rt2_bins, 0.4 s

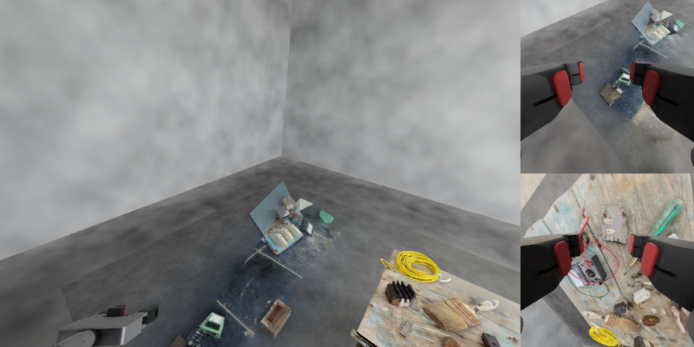R 327 -968 81, 10 -27 -96, -34 90 -28, 106. L 702 437 -8, 74 4 -67, 2 -100 -3, 106. Base. Camera 121 1 824, 92 -2 -40, 0 -100 3

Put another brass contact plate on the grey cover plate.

0 124 137 144 118 124 128 0 128 128 128 128 128 128 0 128 128 128
